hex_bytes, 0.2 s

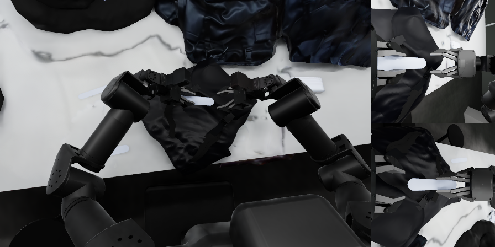R 211 784 283, -62 79 2, 3 0 100, 50. L 95 779 286, 77 64 -2, -2 0 -100, 29. Camera 955, 10 97 24, 100 -10 0

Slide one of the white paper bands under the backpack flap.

8937F88B28007F780994E800800800800800800C22
